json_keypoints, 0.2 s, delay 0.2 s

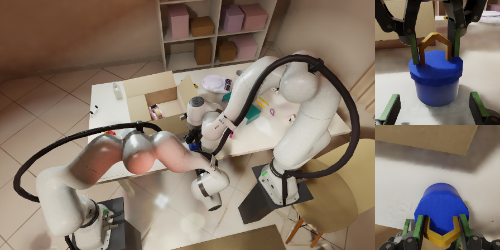R 278 -96 73, -1 0 -100, 28 -96 0, 45. L 234 -95 26, 98 1 -17, 1 -100 -1, 86. Camera -306 84 1084, 57 -13 -81, -23 -97 0
{"right": {"points": [279.2, -96.6, 193.4, 268.9, -65.4, 73.5, 286.9, -127.4, 73.3]}, "left": {"points": [115.9, -95.4, 46.6, 234.3, -147.4, 25.3, 233.8, -41.9, 26.2]}}

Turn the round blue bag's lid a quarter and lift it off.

{"right": {"points": [278.9, -96.6, 193.3, 274.1, -84.5, 73.3, 281.0, -108.4, 73.2]}, "left": {"points": [135.7, -97.0, 46.8, 254.2, -149.1, 25.5, 253.7, -43.5, 26.4]}}
